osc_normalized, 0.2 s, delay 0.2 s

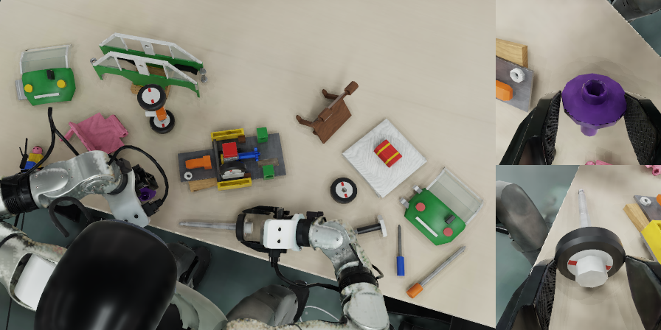R 204 -68 28, -17 89 -42, 92 29 25, 51. L 191 137 51, 14 -22 -96, -69 67 -26, 45. Camera 55 -128 928, 28 11 -95, 36 -93 0

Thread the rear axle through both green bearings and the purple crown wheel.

[-0.002, -0.001, 0.079, 0.000, 0.000, 0.000, 0.74, 0.000, 0.000, 0.000, 0.000, 0.000, 0.000, 1.00]
